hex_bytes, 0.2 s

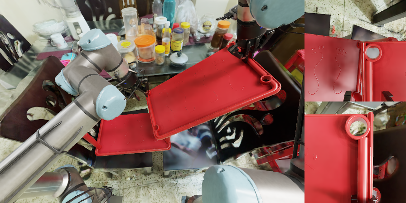R 348 296 417, 44 89 9, 88 -45 17, 15. L -64 464 378, 36 93 7, 91 -37 16, 41. Camera 909, -3 80 60, 100 3 0

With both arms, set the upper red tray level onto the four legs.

803802804800800800FFF8037F77F88087FF7FA8BD
